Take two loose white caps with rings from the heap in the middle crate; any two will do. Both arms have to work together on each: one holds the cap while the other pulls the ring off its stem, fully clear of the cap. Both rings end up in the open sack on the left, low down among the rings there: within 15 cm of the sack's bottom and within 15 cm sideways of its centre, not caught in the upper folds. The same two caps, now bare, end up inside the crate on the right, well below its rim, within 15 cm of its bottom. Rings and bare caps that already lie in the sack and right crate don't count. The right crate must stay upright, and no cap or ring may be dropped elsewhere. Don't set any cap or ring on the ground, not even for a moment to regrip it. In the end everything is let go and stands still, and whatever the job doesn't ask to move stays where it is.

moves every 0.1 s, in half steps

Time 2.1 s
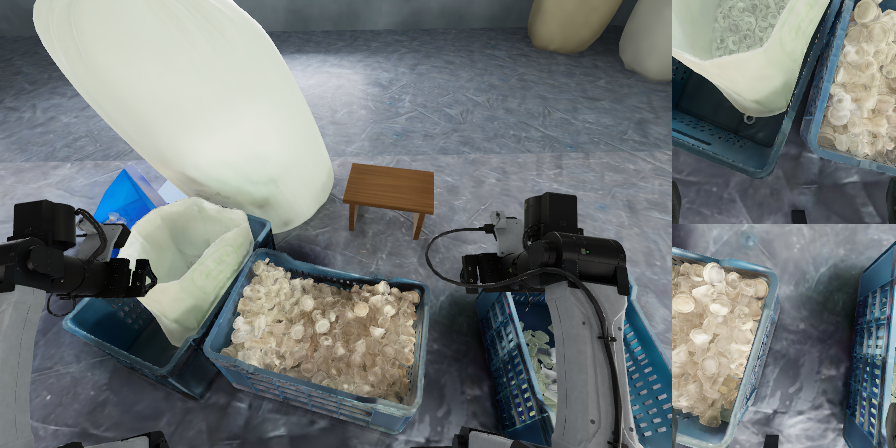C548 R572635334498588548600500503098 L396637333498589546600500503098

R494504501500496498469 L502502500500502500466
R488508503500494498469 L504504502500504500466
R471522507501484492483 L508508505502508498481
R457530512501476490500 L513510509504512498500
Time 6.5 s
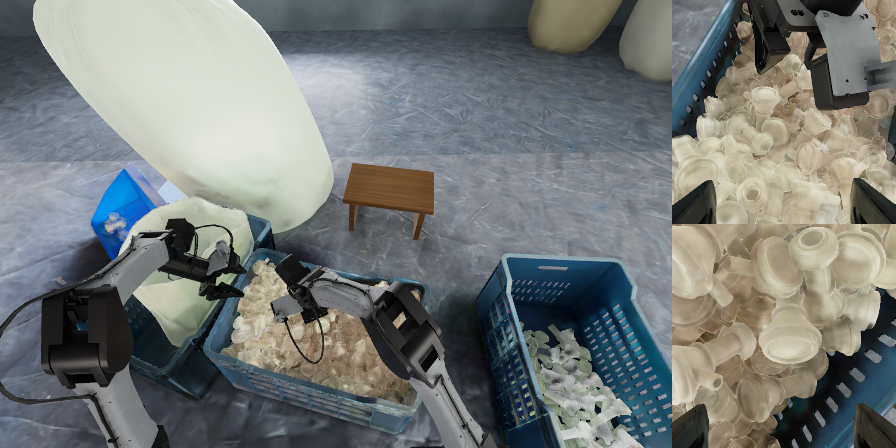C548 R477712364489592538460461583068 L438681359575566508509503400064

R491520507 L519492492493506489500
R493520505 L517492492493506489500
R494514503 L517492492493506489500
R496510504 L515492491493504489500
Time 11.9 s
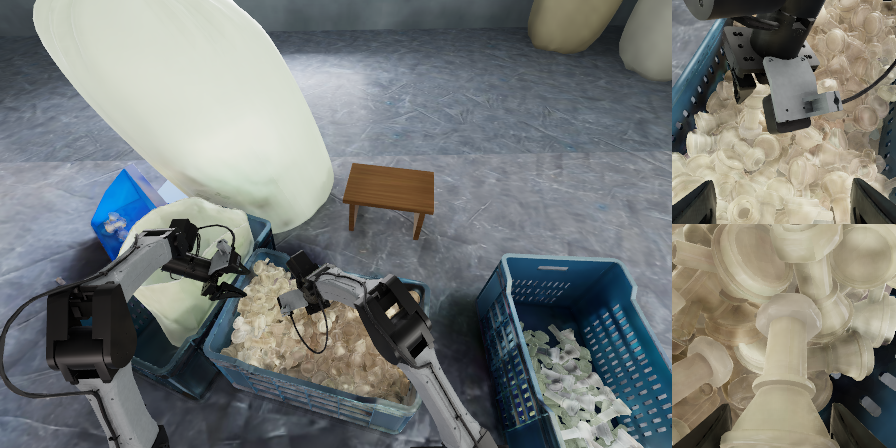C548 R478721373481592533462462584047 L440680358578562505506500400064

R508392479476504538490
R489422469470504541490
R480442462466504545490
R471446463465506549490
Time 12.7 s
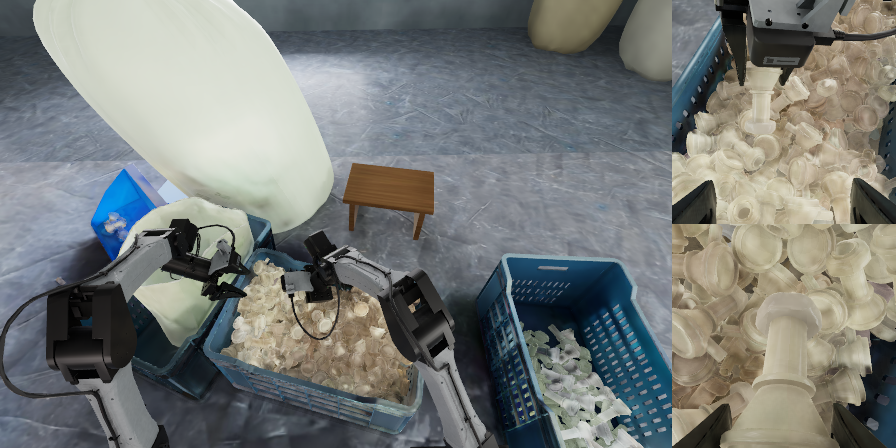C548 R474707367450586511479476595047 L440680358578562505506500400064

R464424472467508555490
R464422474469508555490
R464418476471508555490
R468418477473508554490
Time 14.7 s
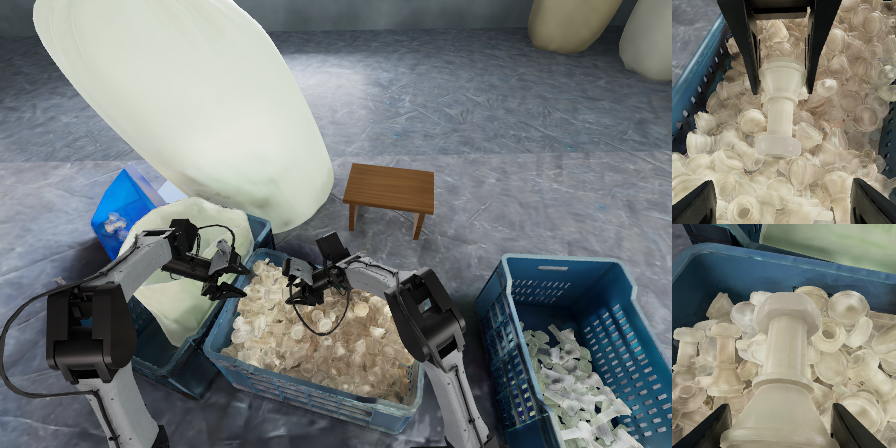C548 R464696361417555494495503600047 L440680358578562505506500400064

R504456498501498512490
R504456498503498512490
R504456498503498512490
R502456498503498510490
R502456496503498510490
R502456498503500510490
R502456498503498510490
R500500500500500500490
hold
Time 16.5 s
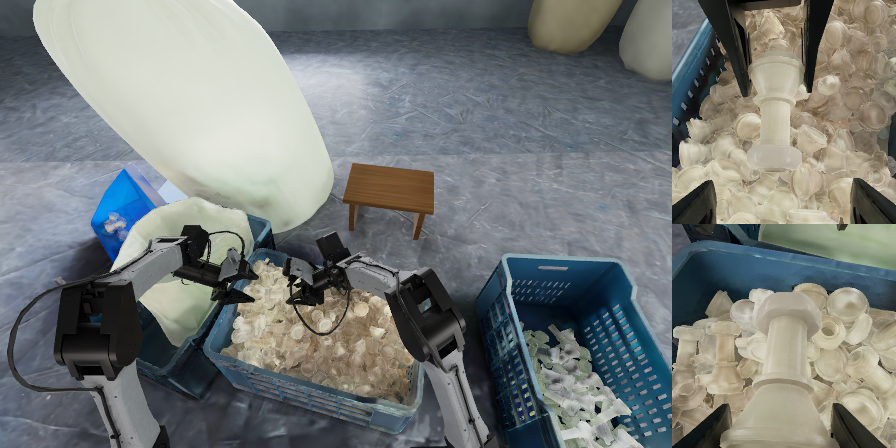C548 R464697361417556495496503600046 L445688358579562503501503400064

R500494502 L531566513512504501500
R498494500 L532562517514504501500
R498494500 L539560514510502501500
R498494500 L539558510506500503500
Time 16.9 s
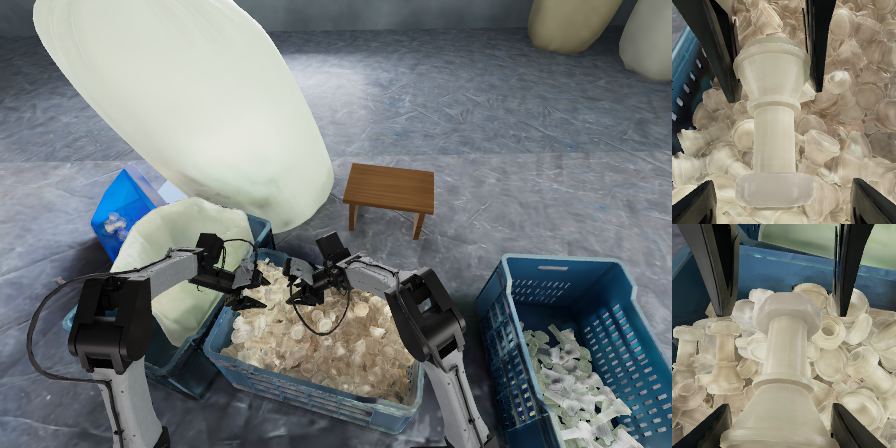C548 R464697361417556495496503600046 L451697359579561502497507400064

R498494500 L529542509
R498494500 L519528512504496502500
R498494500 L505520511504496502460
R498494500 L497518506502496504460
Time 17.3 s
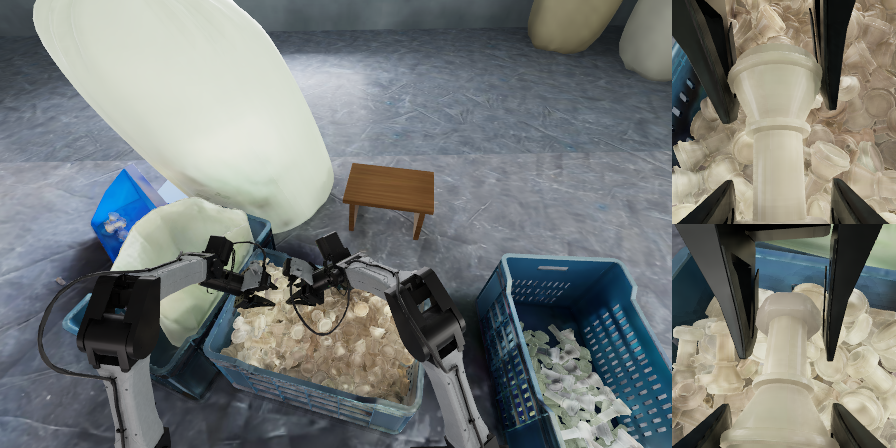C548 R464697361417556495496503600046 L455700360579561503497509400039

R498494500 L494518499500496504460
R498494500 L494516497500496504467
R498494500 L494516497500498504467
R498494500 L494516497497498506467
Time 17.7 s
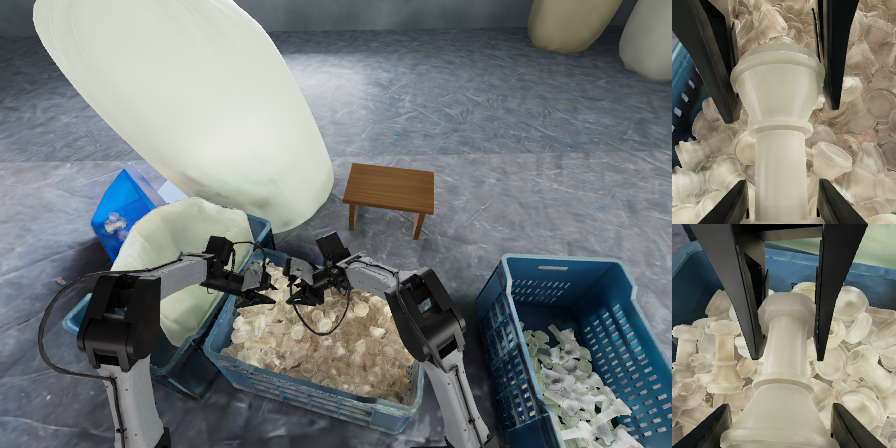C548 R464697361417556495496503600046 L455700360580560504498509400033

R498494500 L480510498
R498494500 L466506497
R520492498 L438508500
R544492498 L414512500
R548496499 L420516500499496506490
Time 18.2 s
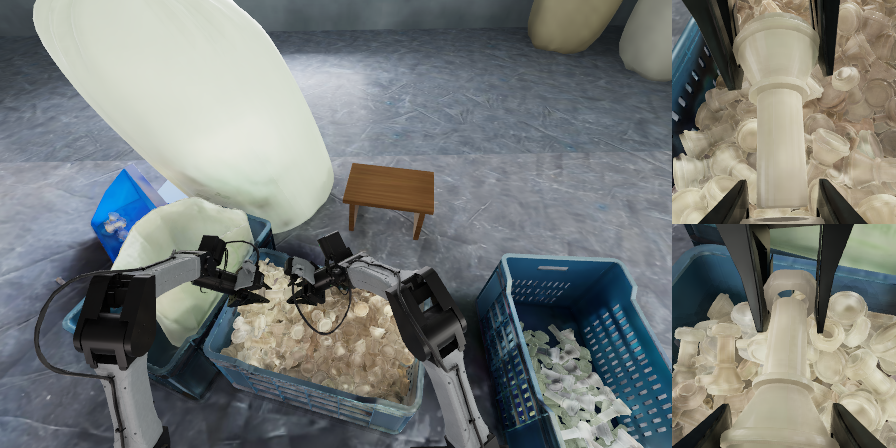C548 R466697361416554494495503600046 L448700361579561505499510400033

R571498493496510496490 L425510503499494508490
R580492488496516496490 L441500502499496510490
R590488481497520494490 L443492507499494512490
R593484491498524496490 L438486516501488514490
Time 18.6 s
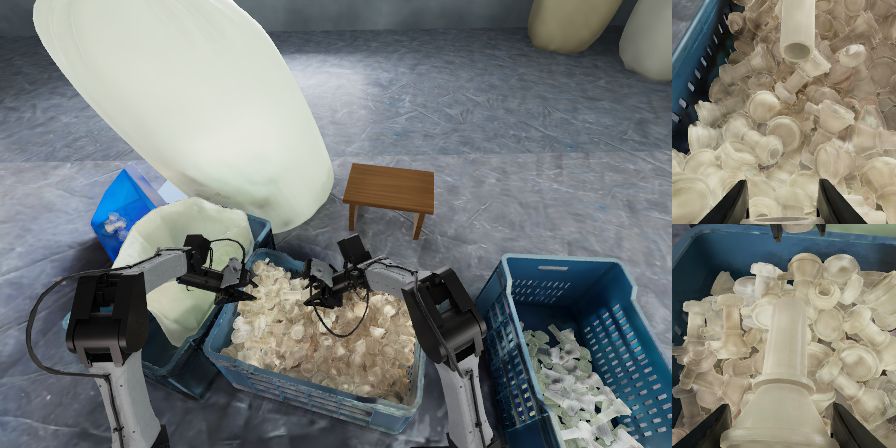C548 R478697360416555498502506600046 L440699363578562508502510401033

R595486495497528494490 L432484522498482518490
R595492493495530493490 L435478524498480520490
R595498493493530491490 L439468528500478520490
R597500493493532489490 L437462528500476520490
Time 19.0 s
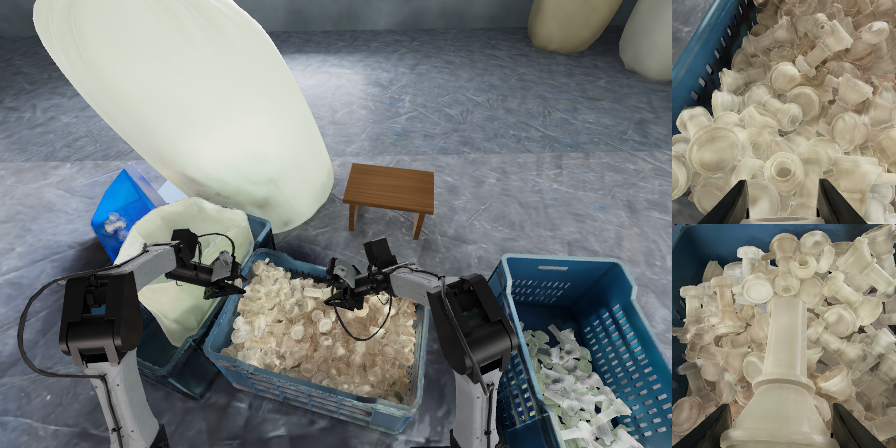C548 R491695359417555506513508599046 L433697366574566513508510401033

R597502493493532489490 L435456528500474522490
R599504492491534489490 L433450530502472522490
R601506490491534489490 L435448532504472522490
R599508490491534487490 L435448530504472522490
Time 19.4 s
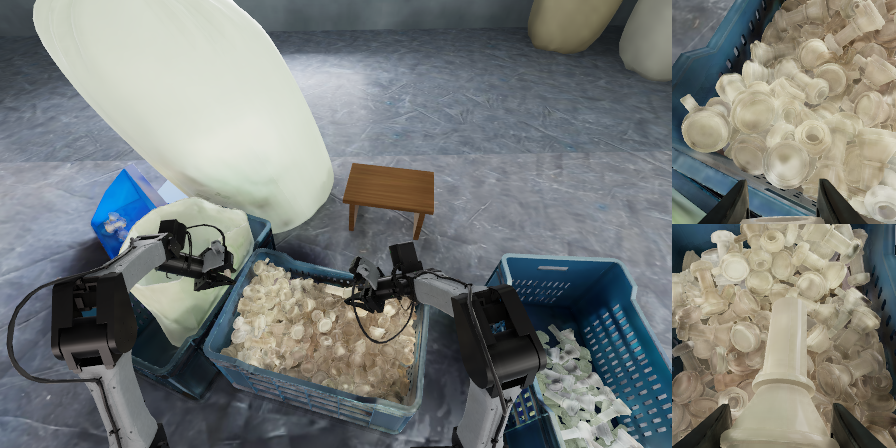C548 R508694359420557518529511595046 L425692372566572522519512403033

R600510488489532487490 L433452532502472522490
R600510486489532487490 L431452531502472522490
R602514482487532487490 L431452529502470522490
R603518476485532487490 L431458527502470522490
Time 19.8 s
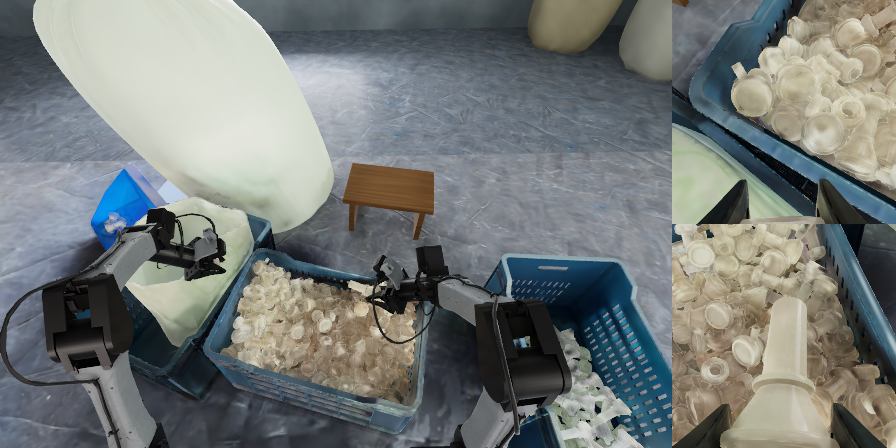C548 R523692359424558530544511589046 L417687378557577529529514405033

R601518476483532488490 L431462527502470522490
R599518473483532488490 L429460529504470522490
R597520471483530488490 L427462531504470522490
R597520469483530488490 L427466531502470522490
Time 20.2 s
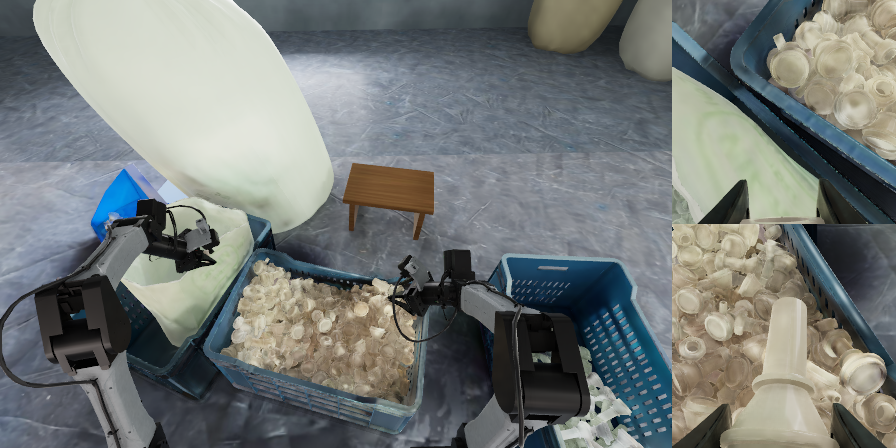C548 R538692359431561539558514580046 L410683382547581536538518409033

R595520469483528488490 L427472529502470520490
R596520467481528486490 L427480529500470520490
R594520465481528488490 L427494529498470520490
R592520465481528488490 L427498531498468522490
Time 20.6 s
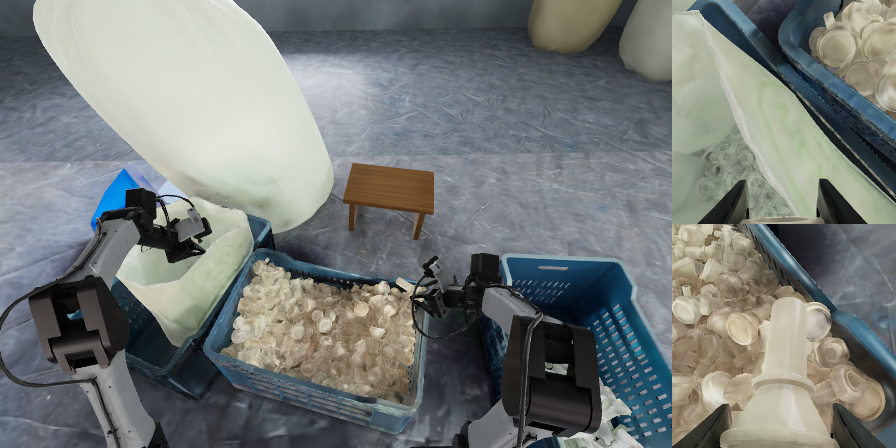C548 R553692358439564547570516570046 L403678388537583542546524414033

R594520465483526488490 L425502531498468522490
R592518467483526488490 L425502529498468522490
R591516469483526488490 L421500530498468520490
R591512471483526488490 L421500530498468520490
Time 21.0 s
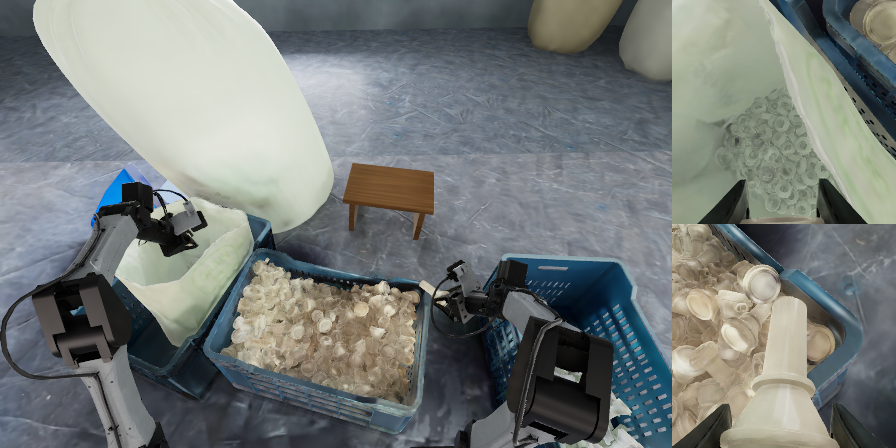C548 R568693355447567552580518557046 L395678393525585546553527420033

R593508475485526489490 L421502530498468520490
R593508475483526488490 L423502529498468520490
R591512473481526490490 L423508527498466520490
R591516473481526492490 L423514525498464518490
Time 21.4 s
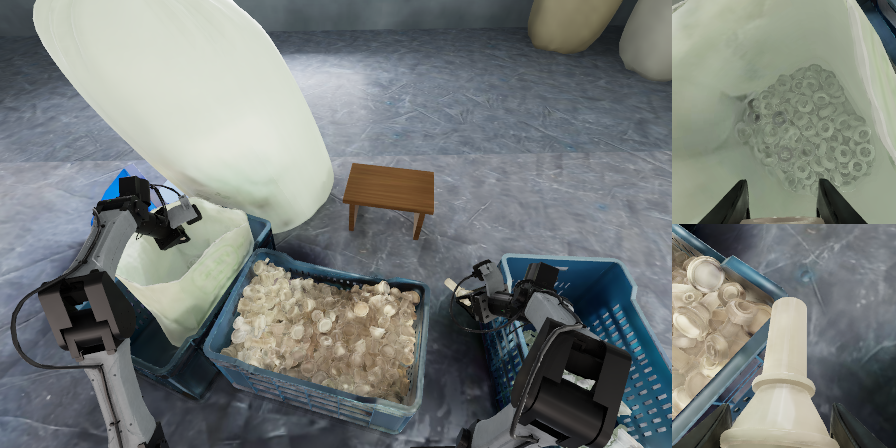C548 R582691355457569558587516546046 L389678397515586548559531426033

R589524470478526494490 L423520523496464518490
R589528470476528494490 L425528525496464516490
R587528470476528494490 L427534523497464514490
R587524470478528496490 L432540520495464512490
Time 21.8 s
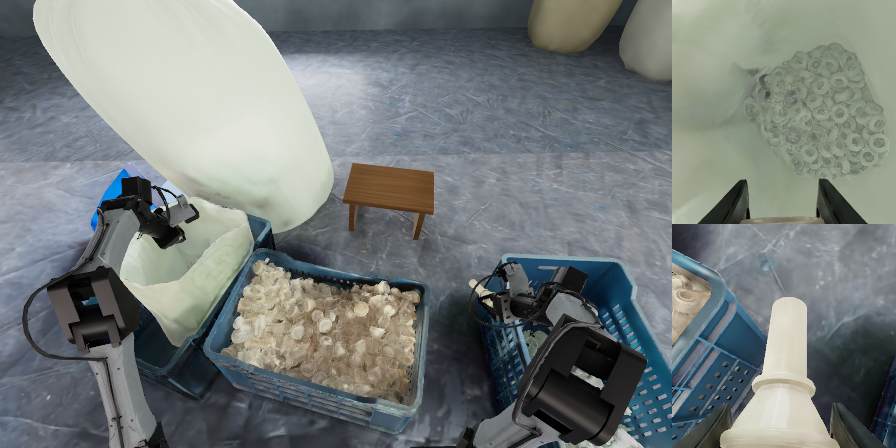C548 R599691353468572561594515531046 L382683401504589546568531434033

R589524470478528496490 L436546518495464508490
R589524470476530498490 L438548518497464506490
R587524470476530498490 L442552515497464506490
R587526470476530500490 L445554513498466504490
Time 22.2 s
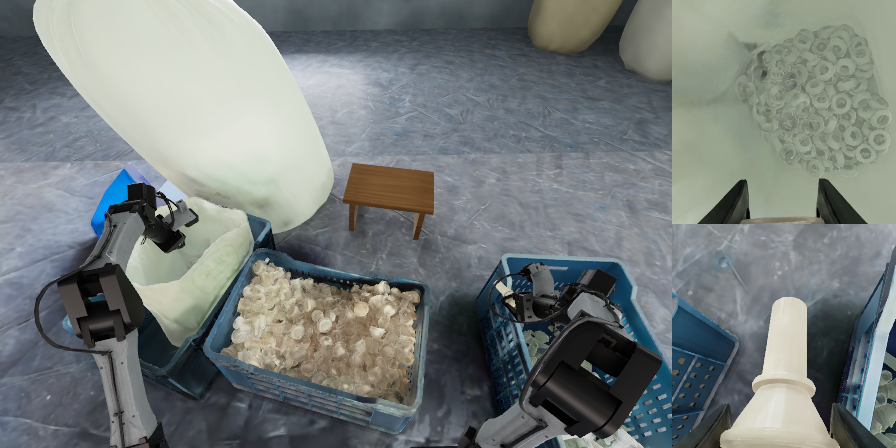C548 R614691352479575562598513518046 L377692402499591541576527441033

R587528468476532500490 L448556515498466504490
R585532468476532500490 L452556513500468502490
R583540470474532499490 L452556513500468502490
R583546472474532499490 L455556512500470502490
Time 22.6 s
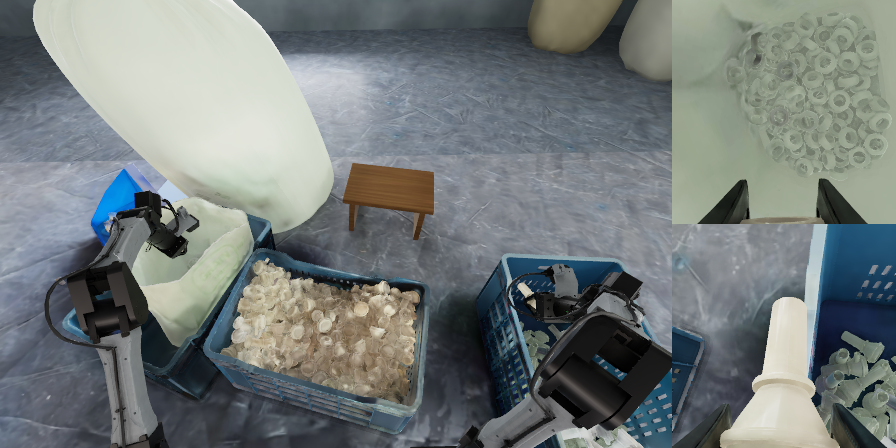C548 R628692351489578561599511504046 L375702403497593537583523449033

R583552472474530499490 L457560510498470502490
R579564471474528497490 L459564508496470502490
R577572471472526495490 L461562508498472502490
R573578475473526493490 L463558508498474502490
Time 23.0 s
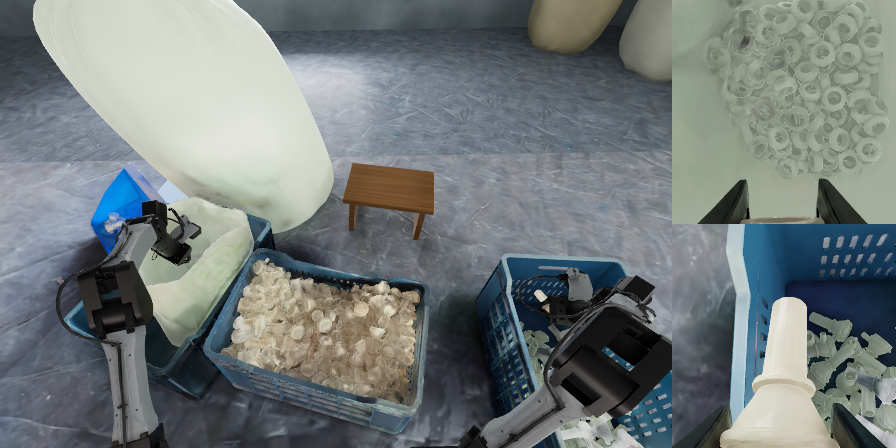C548 R641699349497583556599509492046 L374713402497595531588517456033

R566586478473522493490 L465558507498474504490
R562592480473520491490 L467560505498476504490
R558594480475518492490 L470560503498476504490
R552598479473516489490 L474562501496478504490
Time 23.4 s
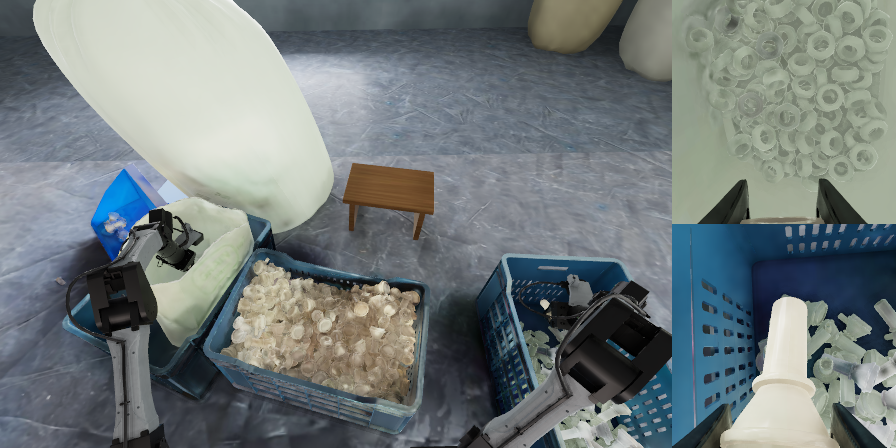C548 R648710349502586550599506485046 L374722402497596528591514462033

R548600481473514489490 L476562500496480504490
R546600482475512488490 L478562500496480504490
R542600482475510488490 L482562498495482506490
R540602482475510488490 L486560499495484506490
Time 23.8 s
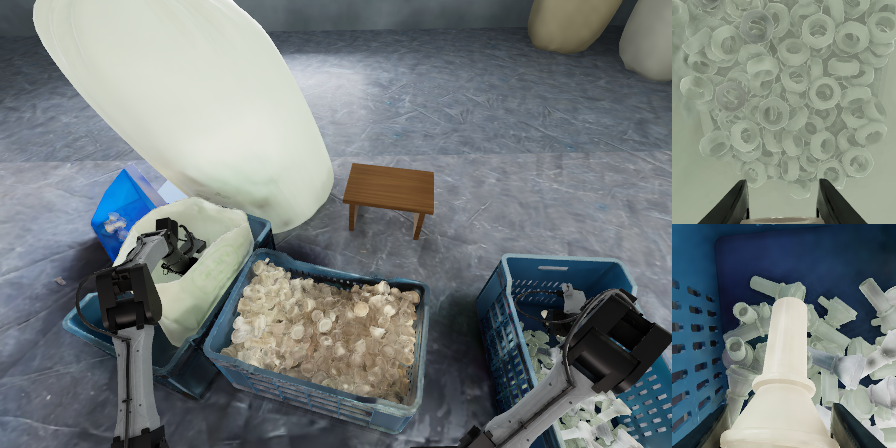C548 R655725349508590542598500481046 L374734400498598522594509468033

R540600484473510487490 L488560499495484506490
R540600484473510487490 L488562497495484506490
R538600484473510487490 L492562497495486506490
R534600483473508489490 L496562498493488505490
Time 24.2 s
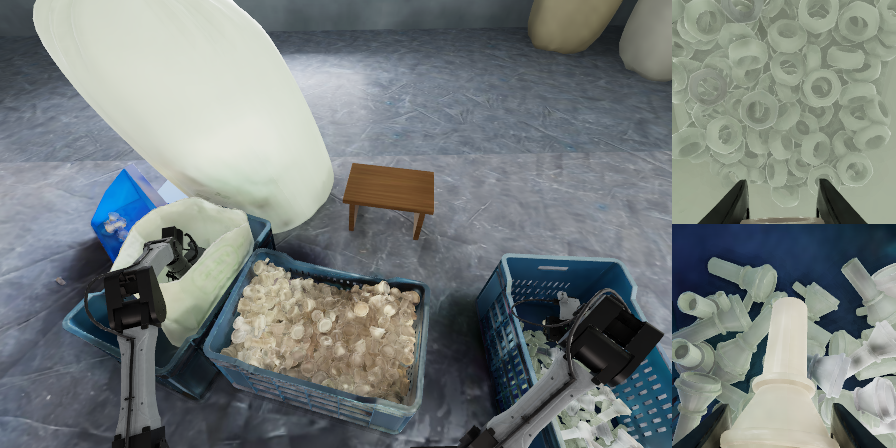C548 R662739349514593535597494478046 L375743398499599517596505473033

R528598483473508489490 L496558500495488508490
R522588484475506492490 L496548500495490508490
R514576481477506492490 L494540495495490508490
R512564481479506492490 L490530499497492508490
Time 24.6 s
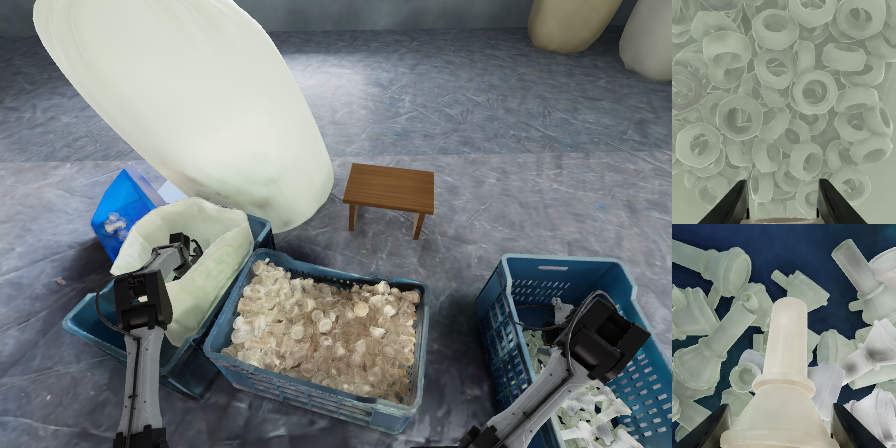C548 R666749349517594530597489477046 L377751397500599514597504475033

R508556481480506494490 L488526497497492508490
R504546482480504496490 L488520497497492508490
R500542482482504496490 L488518497497494508490
R496540480482504498490 L488516499497494508490
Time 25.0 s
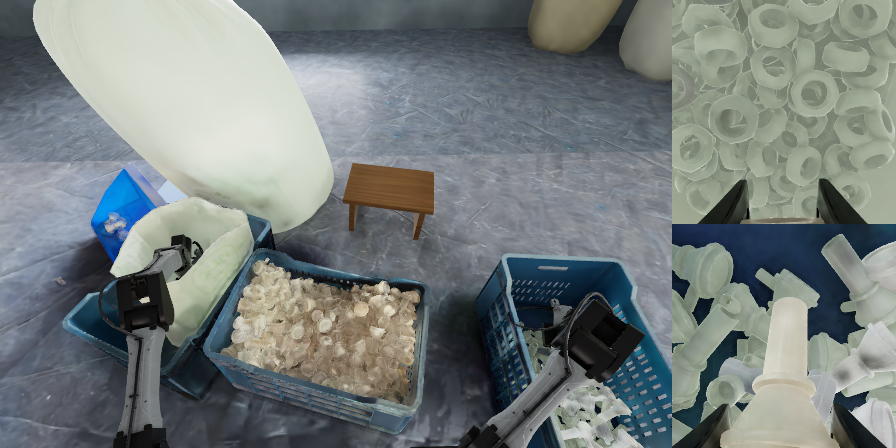C548 R669754349521594527596485477046 L377753397500599514597503477033

R494542477482504498490 L488516497497496508490
R494544477482504498490 L488516495495496508490
R494544477482504500490 L491518493495496508490
R494542479482504500490 L491518493495496508490
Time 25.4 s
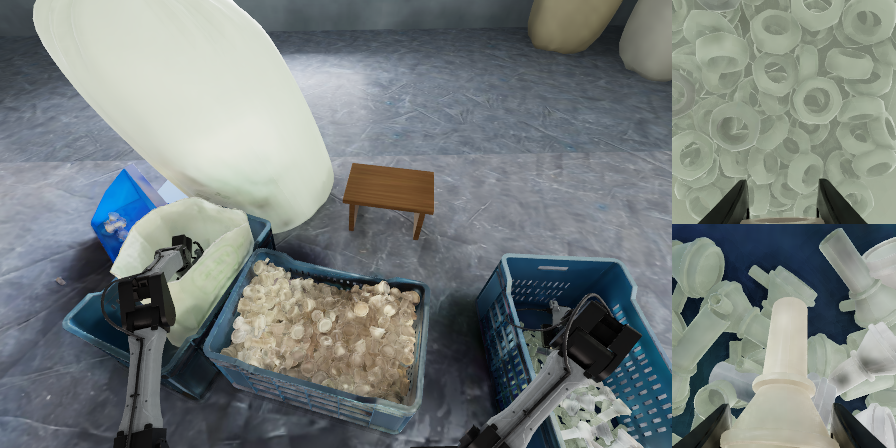C548 R670757349522594526596484477046 L377754398500599514597504478033

R492536479484504500490 L491516491495496508490
R484532474482504502490 L489512493495496508490
R481530472484504502490 L488508495497496508490
R481530472484504502490 L488506495497496508490
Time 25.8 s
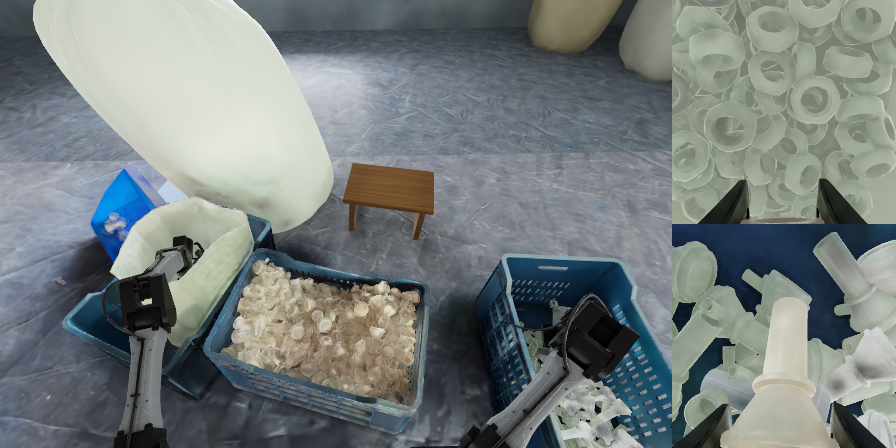C548 R671757350523594525596483476046 L377755398500599513598503478033

R480530474484502502490 L489508493497496508490
R481530472484502502490 L489508493497496508490
R481530472484504502490 L489508493497496508490
R481530472484504502490 L489508491495496508490
R481530472484504502490 L489508491495496508490
R481530472484504502490 L489508491495498508490
R481530472484504502490 L489508493497498508490
R480530474485502505490 L486508495497498508490
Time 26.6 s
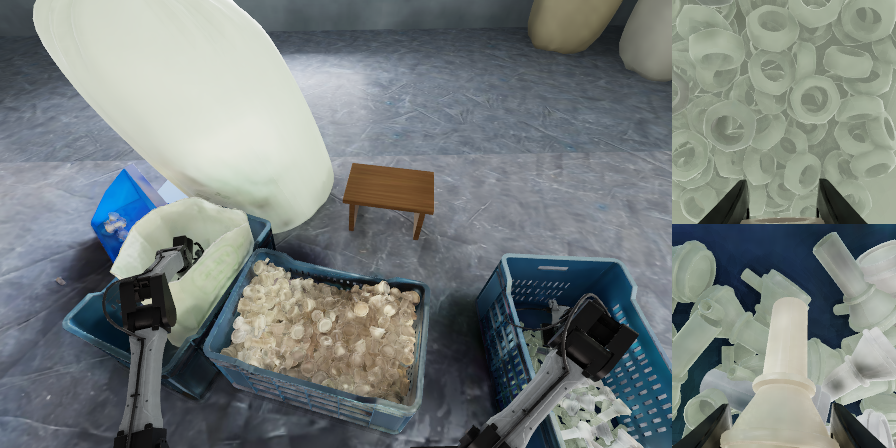C548 R671758350524594524595481477046 L377755397500599513598503479033

R480528474487502505490 L486508495497498508490
R483526472489502507490 L489508493497498508490
R485524472489502507490 L488508495497498508490
R483524472489502507490 L489508493497498508490
R483524472489502507490 L489508493497498508490
R483524472489502507490 L489508493497498508490
R483524472489502507490 L489508491495498508490
R483524472489502507490 L489508491495498508490
R484524474489502507490 L489508493497498508490
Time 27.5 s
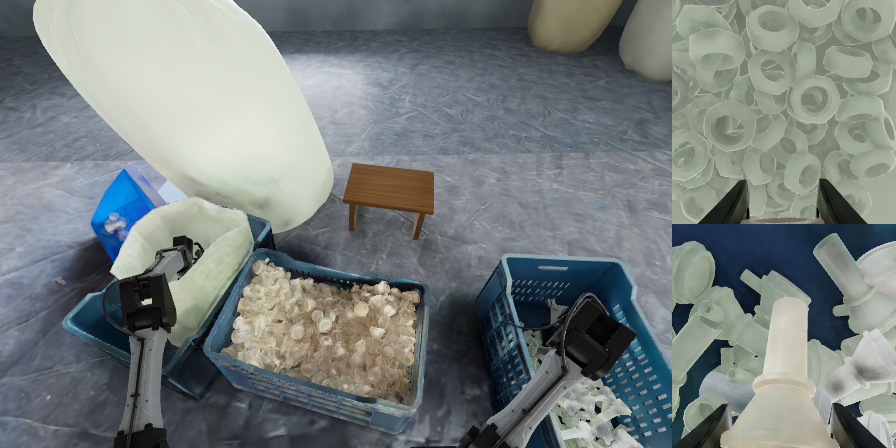C548 R671758351525594524595480477046 L377755397500599513598503479033

R484522474489502507490 L486506495497498508490
R482522476491502507490 L488508495497498508490
R482522478491502507490 L489508493497498508490
R480522478491502507490 L488508495497498508490
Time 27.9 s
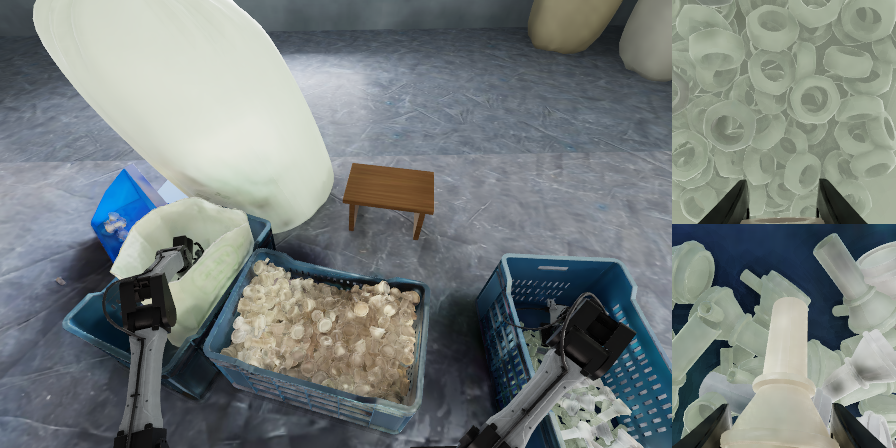C548 R671758351526594523595480477046 L377755397500599513598503479033

R480522478491502507490 L489508493497498508490
R482522478491502507490 L489508493497498508490
R482520478491502509490 L489508493497498508490
R482520478491502509490 L489508491495498508490
R482520478491502509490 L489508491495498508490
R482520478491502509490 L489508493497498508490
R482520478491502509490 L486508495497498508490
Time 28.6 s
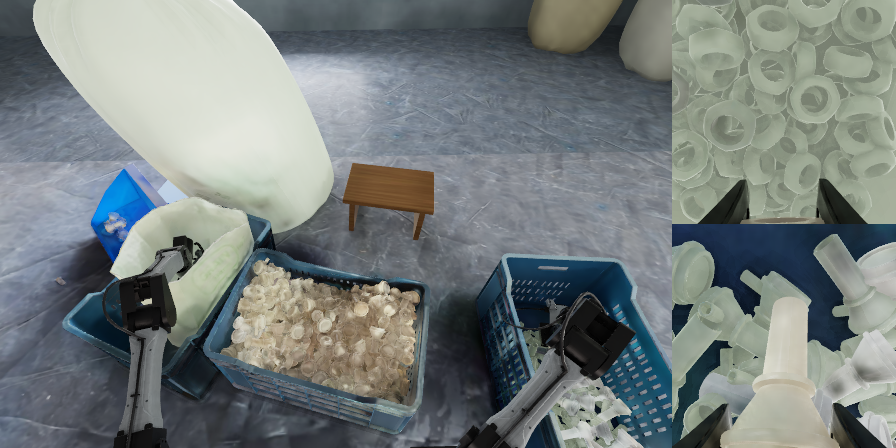C548 R671758351526594523595479477046 L377755397500599513598503479033

R482520478491502509520 L488508495497498508516
R482520478491502509520 L489508493497498508516
R482520478491502509518 L489508493497498508515
R504494504 L489508493497498508500
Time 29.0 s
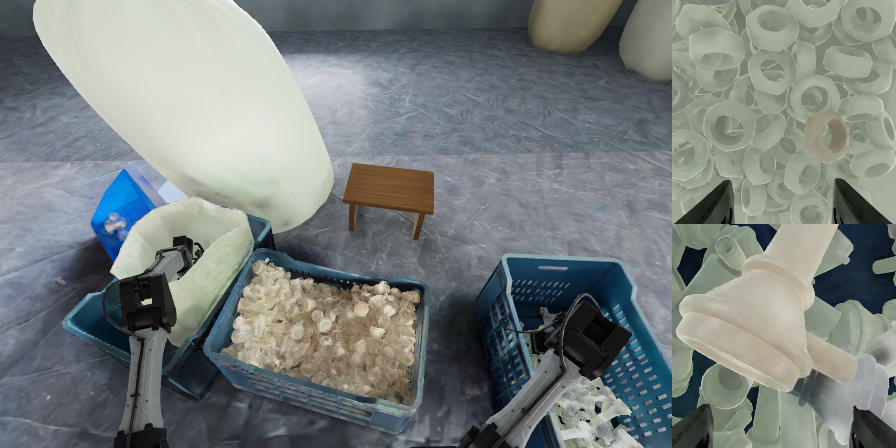C548 R665764345519597514596484478064 L377755397500599513598503479048

R522474522513500493500 L489508491495498508500
R522474524513500493500 L489508491495498508500
R518464524515500493500 L486502495497498508500
R514454521517500494500 L484494500499498510500
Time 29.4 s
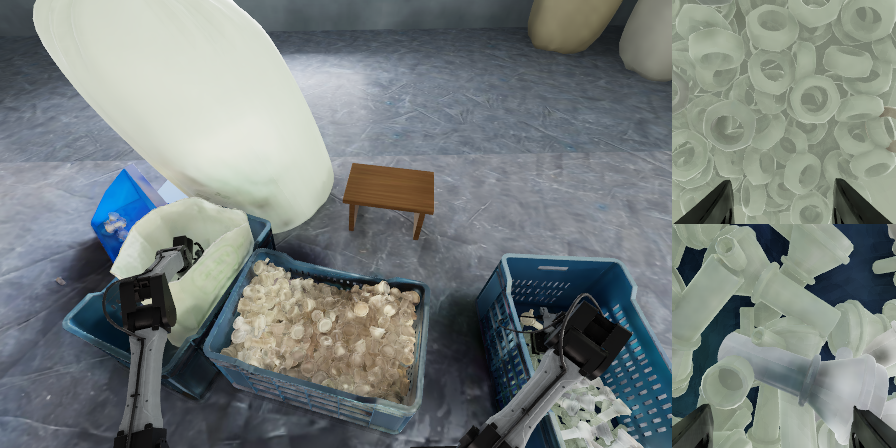C548 R665764345519597514596484478064 L377755397500599513598503479048

R502426520520498498500 L481476508503498510500
R494396522524498500500 L477458514507500511500
R489354529534496501500 L469426525513502513500
R513356548537496494500 L472428523511502513500
